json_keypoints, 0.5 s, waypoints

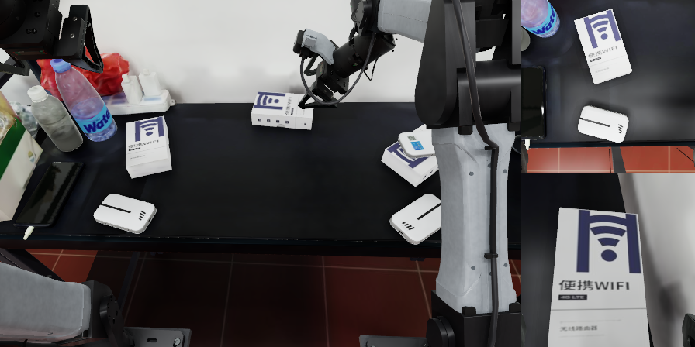R 517 -65 92, 21 67 -72, 98 -14 16, 98. L 272 278 302, 46 -1 -89, 1 -100 1, 98. Camera -94 -8 519, 65 6 -76, 4 -100 -4
{"right": {"points": [491.2, -144.5, 178.2, 459.1, -56.2, 83.0, 574.5, -73.1, 101.7]}, "left": {"points": [216.9, 278.7, 408.6, 272.4, 218.7, 302.7, 271.5, 336.8, 301.2]}}

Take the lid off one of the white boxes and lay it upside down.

{"right": {"points": [490.4, -140.5, 170.7, 455.4, -50.3, 78.3, 571.4, -67.1, 93.5]}}
